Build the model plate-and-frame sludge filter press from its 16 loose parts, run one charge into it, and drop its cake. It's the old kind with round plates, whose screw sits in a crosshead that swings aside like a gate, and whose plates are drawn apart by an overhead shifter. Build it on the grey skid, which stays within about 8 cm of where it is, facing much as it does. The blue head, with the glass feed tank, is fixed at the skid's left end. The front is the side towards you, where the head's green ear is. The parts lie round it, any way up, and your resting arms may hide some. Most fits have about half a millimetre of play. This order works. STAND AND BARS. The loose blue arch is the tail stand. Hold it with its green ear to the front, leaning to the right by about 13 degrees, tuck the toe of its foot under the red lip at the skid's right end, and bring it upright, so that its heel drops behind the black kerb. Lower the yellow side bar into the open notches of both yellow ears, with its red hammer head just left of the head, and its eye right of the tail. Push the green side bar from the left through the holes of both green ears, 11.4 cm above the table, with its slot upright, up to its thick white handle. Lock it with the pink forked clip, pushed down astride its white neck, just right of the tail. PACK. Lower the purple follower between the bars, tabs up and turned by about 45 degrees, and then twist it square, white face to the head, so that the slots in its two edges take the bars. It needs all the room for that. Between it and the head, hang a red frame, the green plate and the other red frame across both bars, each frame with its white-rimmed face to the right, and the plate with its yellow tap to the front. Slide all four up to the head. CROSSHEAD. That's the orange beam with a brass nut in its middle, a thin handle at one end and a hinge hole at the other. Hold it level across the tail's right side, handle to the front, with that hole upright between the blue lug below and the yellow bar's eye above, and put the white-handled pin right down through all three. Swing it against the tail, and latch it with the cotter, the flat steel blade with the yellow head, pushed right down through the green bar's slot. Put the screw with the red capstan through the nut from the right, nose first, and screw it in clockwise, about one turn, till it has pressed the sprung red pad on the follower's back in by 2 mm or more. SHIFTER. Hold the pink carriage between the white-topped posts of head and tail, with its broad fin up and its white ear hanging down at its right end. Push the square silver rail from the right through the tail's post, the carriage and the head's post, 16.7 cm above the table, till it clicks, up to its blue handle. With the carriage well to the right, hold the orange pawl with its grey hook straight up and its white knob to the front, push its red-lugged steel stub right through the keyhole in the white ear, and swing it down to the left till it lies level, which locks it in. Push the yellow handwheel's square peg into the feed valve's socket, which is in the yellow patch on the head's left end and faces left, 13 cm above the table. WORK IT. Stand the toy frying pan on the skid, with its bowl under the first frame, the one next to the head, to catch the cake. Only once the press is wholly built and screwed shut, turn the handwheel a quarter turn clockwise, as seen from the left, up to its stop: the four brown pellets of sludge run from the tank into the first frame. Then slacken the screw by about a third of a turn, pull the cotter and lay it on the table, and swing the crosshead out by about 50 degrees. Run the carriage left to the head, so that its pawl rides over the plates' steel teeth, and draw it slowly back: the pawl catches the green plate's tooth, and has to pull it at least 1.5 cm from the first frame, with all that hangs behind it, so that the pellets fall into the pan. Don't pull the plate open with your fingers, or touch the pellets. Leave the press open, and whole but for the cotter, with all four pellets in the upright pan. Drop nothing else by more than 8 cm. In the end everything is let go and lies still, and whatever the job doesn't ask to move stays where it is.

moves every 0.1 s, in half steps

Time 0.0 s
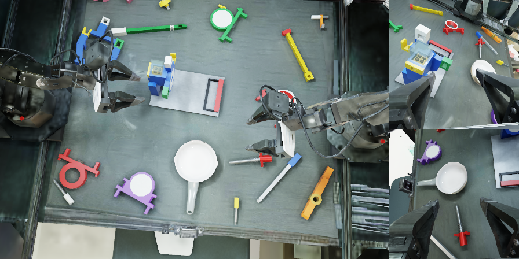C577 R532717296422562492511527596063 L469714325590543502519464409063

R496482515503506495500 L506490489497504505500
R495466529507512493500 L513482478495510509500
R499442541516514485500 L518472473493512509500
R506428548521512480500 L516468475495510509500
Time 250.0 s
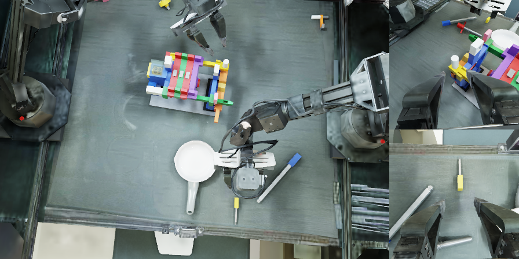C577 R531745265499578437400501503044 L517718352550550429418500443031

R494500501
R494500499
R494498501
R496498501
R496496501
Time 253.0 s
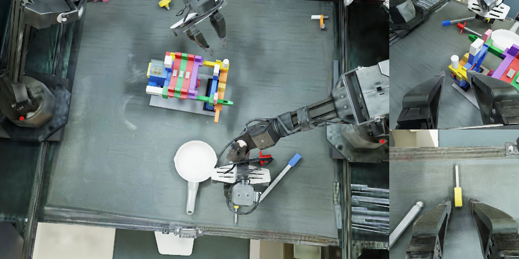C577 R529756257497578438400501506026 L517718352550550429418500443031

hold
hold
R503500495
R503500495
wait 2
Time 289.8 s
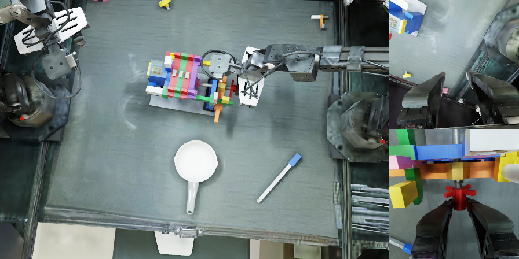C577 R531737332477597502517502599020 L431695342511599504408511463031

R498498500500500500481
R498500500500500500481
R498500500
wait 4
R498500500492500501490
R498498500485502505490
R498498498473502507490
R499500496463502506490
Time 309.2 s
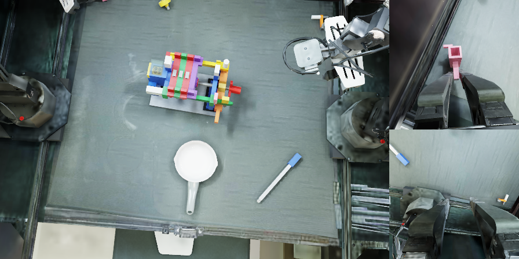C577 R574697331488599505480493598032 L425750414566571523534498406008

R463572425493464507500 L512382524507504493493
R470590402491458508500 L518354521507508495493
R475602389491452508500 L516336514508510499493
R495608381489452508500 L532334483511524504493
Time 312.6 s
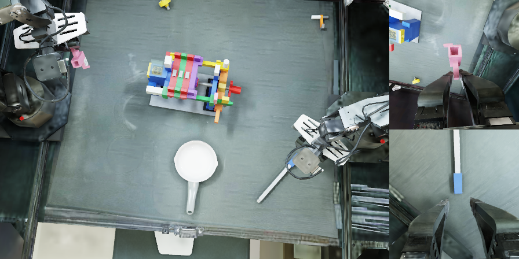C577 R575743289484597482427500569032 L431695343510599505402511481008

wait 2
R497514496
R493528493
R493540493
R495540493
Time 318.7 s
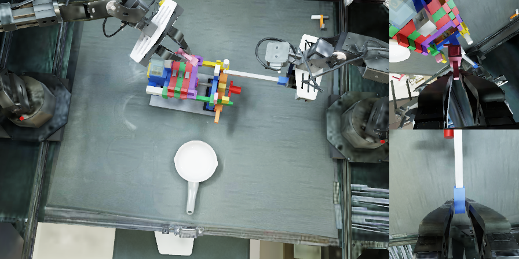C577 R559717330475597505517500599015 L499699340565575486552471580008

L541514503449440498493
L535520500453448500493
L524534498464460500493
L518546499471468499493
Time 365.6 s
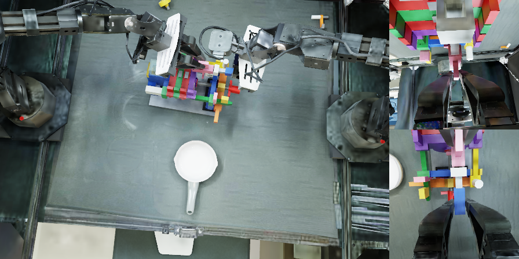C577 R525716336466594506518500598015 L508711340571569486517501598008

R496502501
R494502501
R490500502
R488502502
R486502502
R486502502
R484500503
R482502503
R480502503
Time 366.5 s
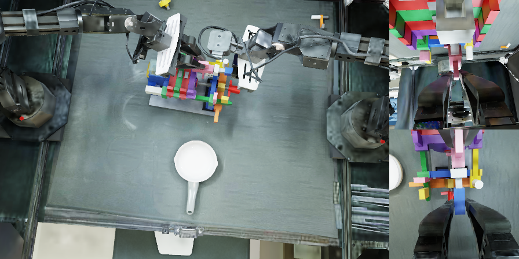C577 R525716337467594506518500598015 L508711340571569486517501598008

R500500500500500500490
R500500500
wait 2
R500498500
R502498500501500504490
R502498500505500503490
R502500500510500500490
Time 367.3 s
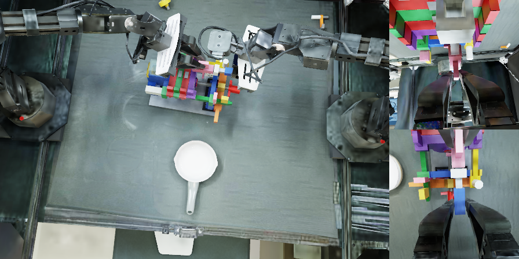C577 R525716337467594508518498598015 L508711340571569487517501598008

R498500500508500501490
hold
R494498501492500503490
R492498499483500505490
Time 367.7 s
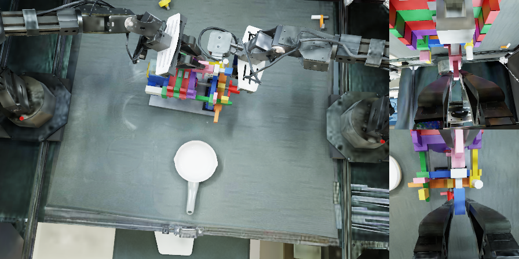C577 R525716336467594507518499598015 L508711340571569486517501598008

R490500502485500505490
R486500502492500503490
R485498505506500501490
R484502503518500497490
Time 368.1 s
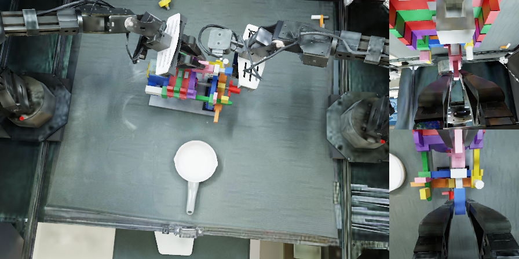C577 R525716336467594505518501598016 L508711340571569486517501598008

R480498503510500500490
R478498504499500504490
R476500504495500505490
R475500506
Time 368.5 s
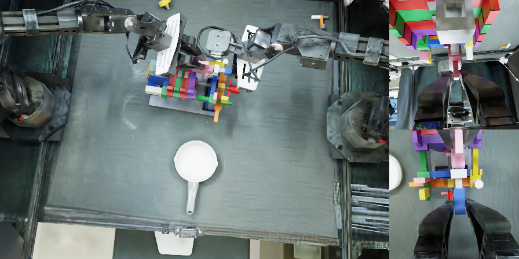C577 R525716336468595507519499598015 L508711340571569486517501598008

R500500500500500500490
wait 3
R508500499
R514500498
R518500497500500500490
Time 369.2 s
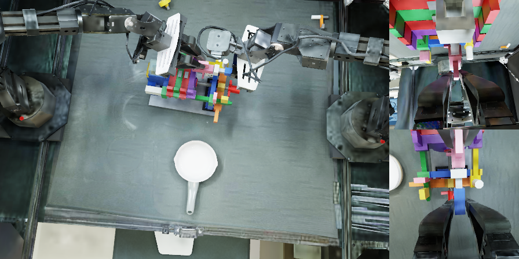C577 R525716336468594507519500598015 L508711340571569486517501598008

R522500496501500504490
R526498496499500508490
R524500498499500508490
R516500499
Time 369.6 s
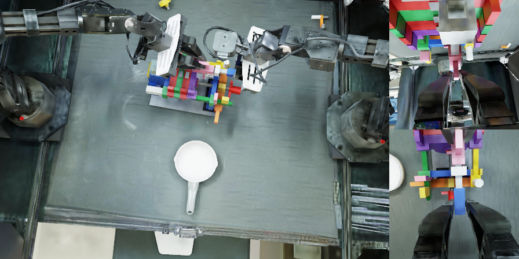C577 R526716336463593507518500598016 L508711340571569486517502598008

R510502500
R504500501
R504500501
R505500503
R505500503
R505500503
R505500503
R504500501
R504500501
R505500503
R505500503
R505500503
hold
R504502501503500504490
R504504499504500510490
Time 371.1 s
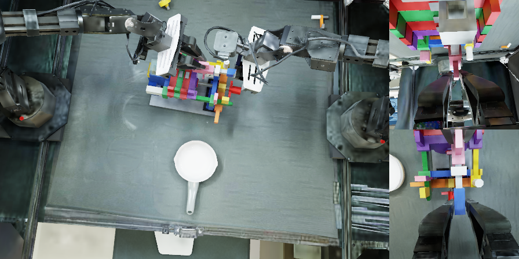C577 R526716336461592507518500598016 L508711340571569486518502598008

R506506499504500513490
R506506501506500513490
R506508501503500508490
R506506501
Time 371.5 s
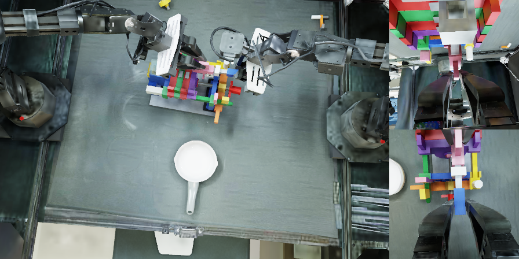C577 R526716336455589509519499598016 L508711340571569486518502598008

R506506501
R506508499
R506506501
R506508501
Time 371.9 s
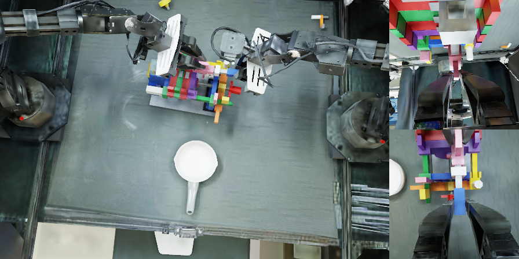C577 R526716336454588510519499598015 L508711340571569486518502598008

R506506501
R506506499
R506506499
R506506499
R504508497500500502490
R502508498501502506490
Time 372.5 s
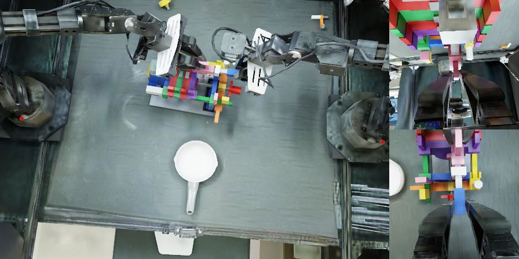C577 R526716336453588510518499598015 L508711340571569486518502598008

R500508498
R498506500
R496508501
R494508501
R494508501
R490508502
R488508502
R486508502
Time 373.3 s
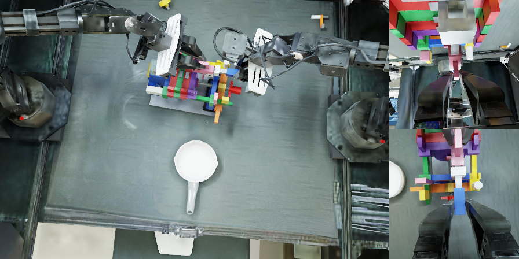C577 R526716336451587511519498598015 L508711340571569486518501598008

R484508503
R484508503
R484506503
R500500500500500500490
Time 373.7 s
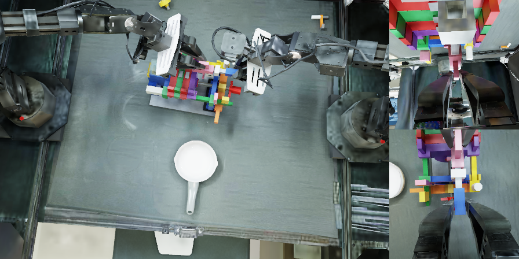C577 R525716336452587511519498598015 L508711340571569486518501598008

R500500500
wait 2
R500502500 L500498500
R504502499501502504490 L500498500501500504493
R506504499501502506490 L500494500503500506493
R506502499501502506490 L502496500503500506493
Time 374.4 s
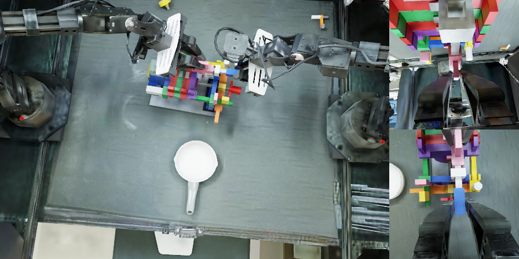C577 R526716336449585511519498598015 L508710340569571487517501598008

R504502499 L502494502503500506493
L504496501
L504496501
L506496499
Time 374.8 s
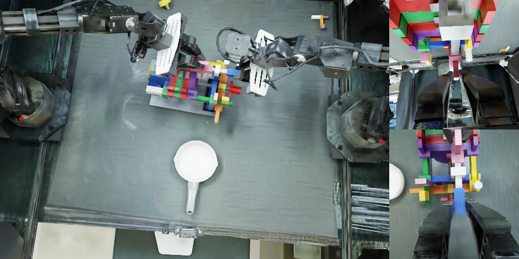C577 R526717336448585512520498598015 L507710340568573487517501598008

L506496501
L504496501
L504496499
L504498499
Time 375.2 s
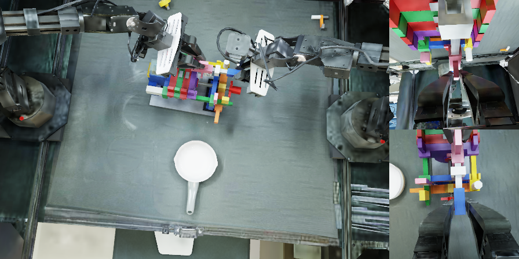C577 R526717336448585512520498598015 L508710340567573487518501598008

L504496499
hold
L502496502
hold
R498500500
R496502501
R496502503
R492500501
R490500502
R490500504
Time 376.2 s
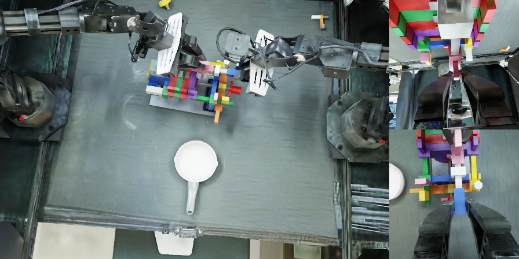C577 R526717336448585512520498598015 L508710340567573487517501598008

R490500502
R488500504
R488500504
R488500502
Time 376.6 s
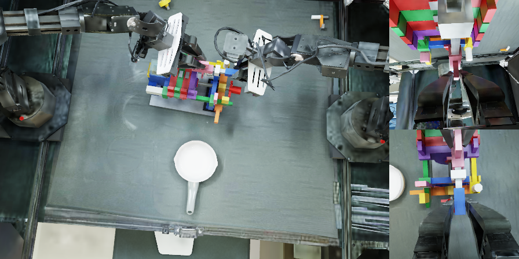C577 R525717336448585512520499598015 L508710340567573487517501598008

R486500502
R487500504
R485500505
R485498505
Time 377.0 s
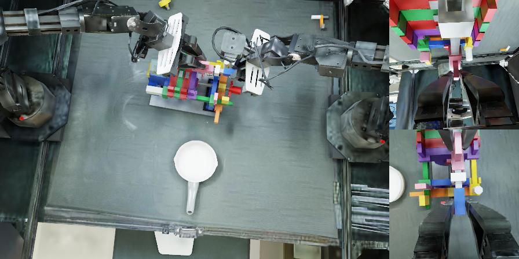C577 R524717336449585511520499598015 L508710340568573487517501598008

R485498505
R484498503
R486498502
R487498504
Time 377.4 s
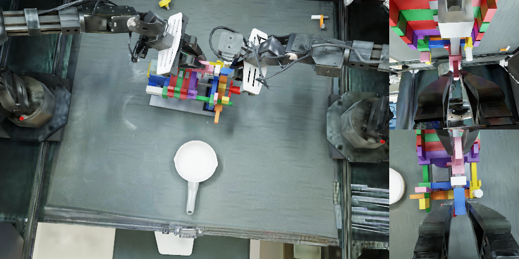C577 R522717337449585511520499598015 L508710340568573487517501598008

R488498502
R488498504
R490498504
R492500501
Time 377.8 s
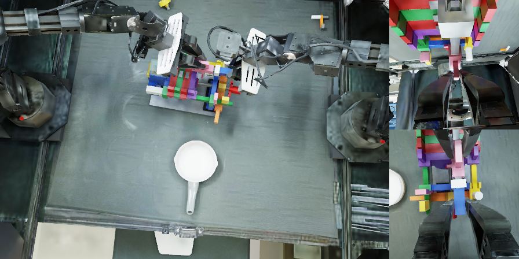C577 R521717337449585511520499598015 L508710340568573487517501598008

R494500501
R494498501
R494498503
R494498503
R494498501
R494498503
R494498501500500500519 L500500500500500502519
R494498503500500500519 L500498498500500502519
R496500501500500500515 L500502498500500502514
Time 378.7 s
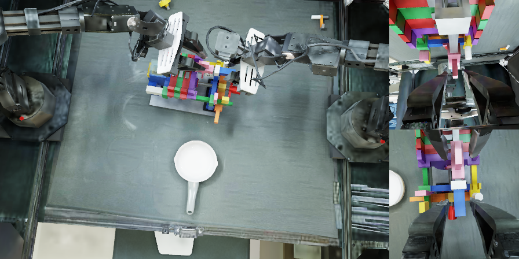C577 R521717337449585511520499598032 L508710340568573488518500598025

R498496500 L498504498
R498496500 L498502498
L498504498
hold
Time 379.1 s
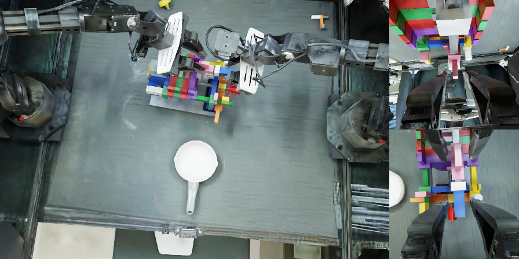C577 R521717337449585512520499598033 L508710340567573488517500598025

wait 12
R512480498 L486484502
R520458499 L472470505
R538440508502500500500 L461438508
R550434522504500497500 L454420516
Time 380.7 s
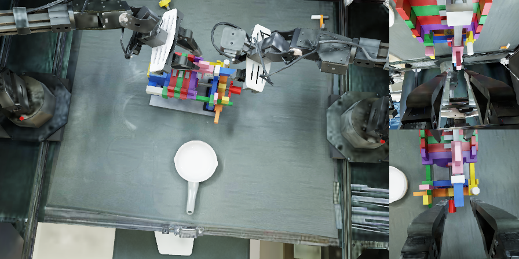C577 R525711337450586511519498598033 L504704339566574486519501598025

R562466571504500489500 L429416510509512505500
R569504608505498483500 L407414503522524511500
R578532627503498479500 L382444495534538519500
R580542629501498480500 L369474491541548526500
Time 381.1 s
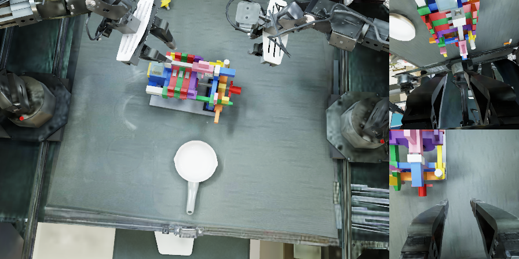C577 R535710352457589514516493598033 L489692338560579486533493594025

R588548617495496483500 L361498495541552530500
R593548610494494487500 L356514498540552534500
R602546603492496491500 L354520502538552534500
R607546596491496493500 L353522504536552537500
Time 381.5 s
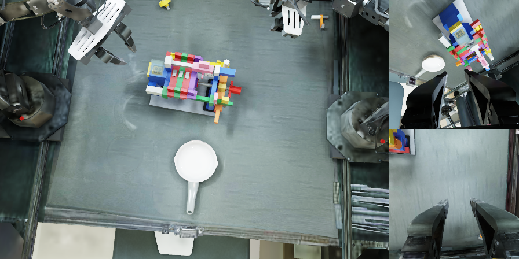C577 R554719375467594510510493599033 L462691336538592492567479571025

R616544588491494497500 L365522506530544536500
R621544581492494499500 L380520508526540534500
R627544570491496506500 L400518506519534529500
R630544562491496508500 L416518508514528526500
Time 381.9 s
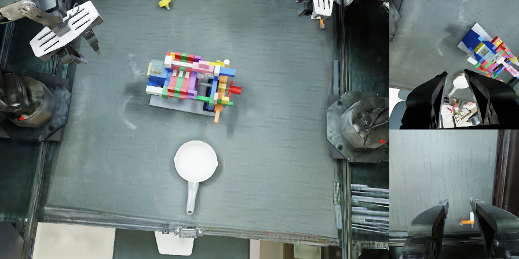C577 R576727390467594505504496600033 L442693337522598499585482550025

R634542551496496511500 L437516508512520522500
R634542541496496515500 L449514508509516519500
R627540530501496516500 L470512505504510513500
R615538520501498518500 L488510504501506508500
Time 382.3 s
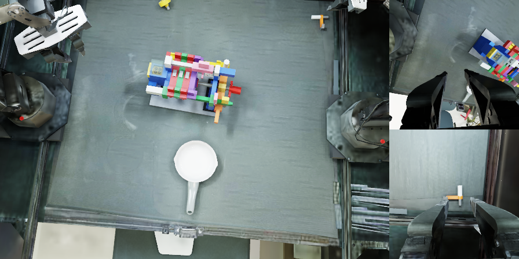C577 R597734397462592503499496600033 L434693337515599502589486543025

R589536510503500516500 L497512505501502508500
R570538505502500514500 L499512504501502506500
R535538500502500510500 L499510504
R505538495499502506500 L498510502
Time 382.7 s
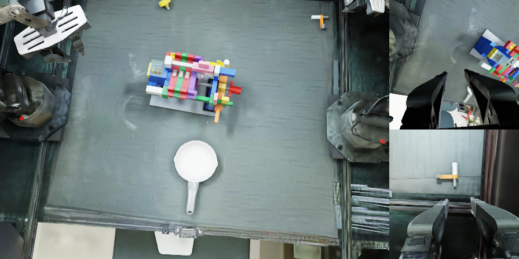C577 R611741400456589506499493600033 L434693337514599502590486542025

R491524493 L500508502
R490516487 L498508502
R489508486 L500504502
R491506485
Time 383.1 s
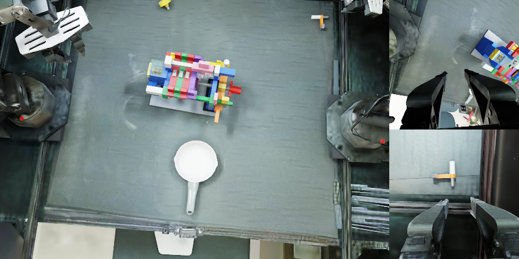C577 R611743401455589507500493600033 L434694338512599502590488541025

R491508483
R491508483
R492504489
R495500493
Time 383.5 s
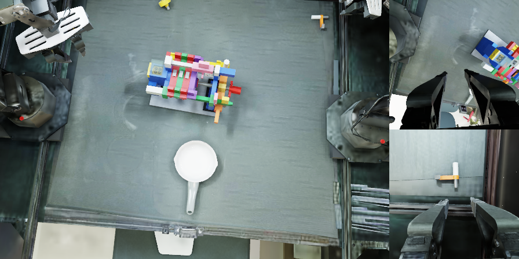C577 R611744399454589505500494600033 L434694338512599502590488541025

R495500495
hold
hold
hold
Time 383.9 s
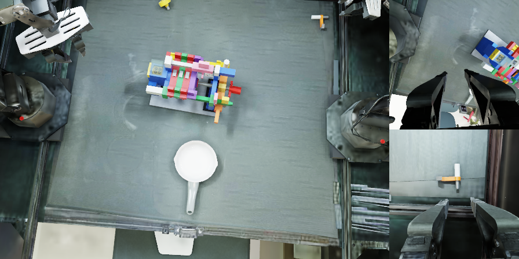C577 R610744399454589505500495600033 L434694338512599502590488541025

hold
hold
R496512501502502500488
R490524500502502502488
R484534501500504502493
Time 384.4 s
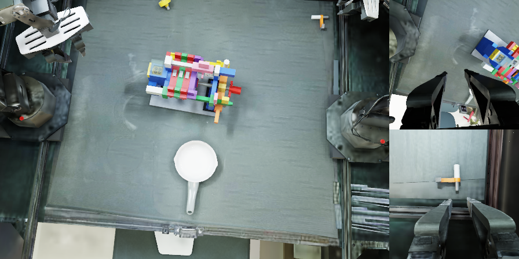C577 R609746399454588506500493600022 L434694338512599502590488541025

R482540501
R484536501
R490524500
R494520499
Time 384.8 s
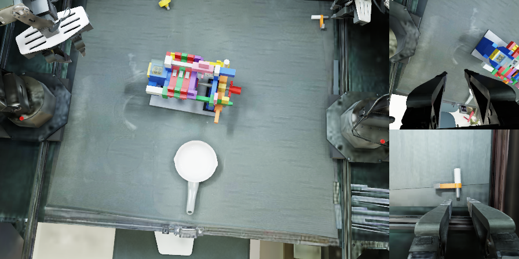C577 R607750399453588506501494600022 L434694338512599502590488541025

R492520501
R492520501
R492520499
R494516499
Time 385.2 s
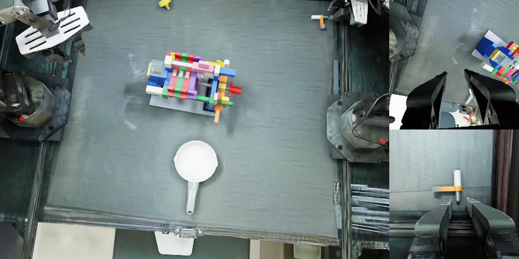C577 R605753399453588506501494600022 L434694338512599502590488541025

R494516499
R494518499
R496514499
R498510498
